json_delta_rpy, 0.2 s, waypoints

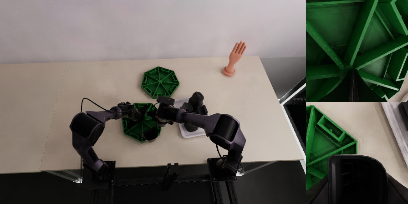R 245 -12 109, 30 -3 -95, -23 -97 -4, 60. L 274 103 40, 21 -30 -93, 65 -67 36, 0. Camera -178 41 1010, 50 0 -86, -1 -100 -1

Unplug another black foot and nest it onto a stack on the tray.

{"right": {"position": {"x": 1.0, "y": -1.8, "z": 6.7}, "rotation": {"roll": 0.3, "pitch": -0.1, "yaw": 0.1}, "grip": 0.46}, "left": {"position": {"x": -18.3, "y": 8.4, "z": -22.0}, "rotation": {"roll": 2.7, "pitch": 4.3, "yaw": -0.6}}}
